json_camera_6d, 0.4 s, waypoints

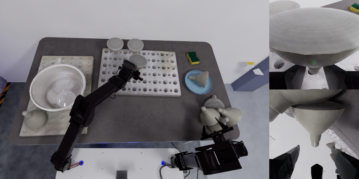R 427 180 850, -13 -77 63, -77 47 43, 64. L 5 -129 997, 41 -41 82, 85 49 -18, 33. Camera 925, 7 -44 -90
{"right": {"position": [0.427, 0.180, 0.850], "rotation": [0.624, 0.429, 0.654, -0.771, 0.473, 0.426], "gripper": 0.064}, "left": {"position": [0.005, -0.129, 0.997], "rotation": [0.327, -0.770, -0.547, 0.852, 0.491, -0.182], "gripper": 0.033}}

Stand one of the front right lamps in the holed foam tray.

{"right": {"position": [0.429, 0.175, 0.857], "rotation": [0.612, 0.444, 0.655, -0.782, 0.460, 0.419], "gripper": 0.064}, "left": {"position": [0.003, -0.131, 1.008], "rotation": [0.329, -0.774, -0.541, 0.859, 0.483, -0.169], "gripper": 0.000}}
